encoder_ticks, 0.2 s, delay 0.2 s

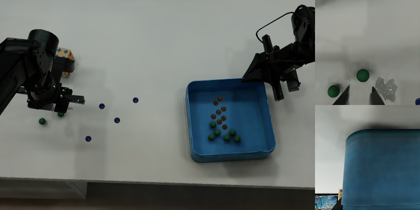R joints -1 137 118 -73 -41 84, 458 -193 56, -5 66 -75, -100 -7 1, 3. L joints -6 116 89 -63 -1 4, 381 270 43, -1 1 -100, -17 -99 -1, 22. Camera 26 0 872, 40 3 -91, 2 -100 -2
2042,3612,3393,1212,1576,2999,3,1981,3362,3064,1334,2037,2088,22

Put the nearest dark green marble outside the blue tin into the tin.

2042,3612,3393,1212,1576,2999,0,1981,3365,3064,1335,2041,2090,22
